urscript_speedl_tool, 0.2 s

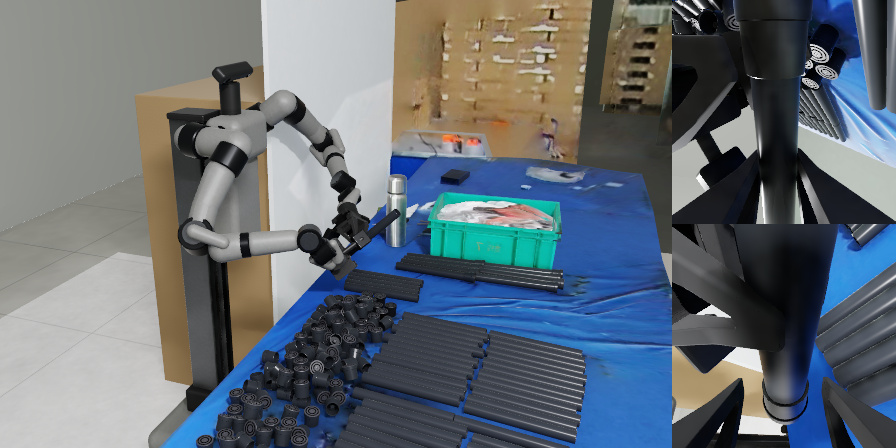R 15 720 1690, 17 35 92, 60 70 -38, 54. L 63 672 1682, 23 50 -83, 72 50 49, 24. Camera 826, 0 34 94, 100 0 0

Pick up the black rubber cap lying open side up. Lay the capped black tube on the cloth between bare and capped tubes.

speedl(in_tool([-0.052, -0.012, -0.151, -0.03, 0.00, 0.00]), a=5) # right
rq_move(99) # right
speedl(in_tool([0.000, 0.000, 0.000, 0.00, 0.00, 0.00]), a=5) # left
rq_move(255) # left
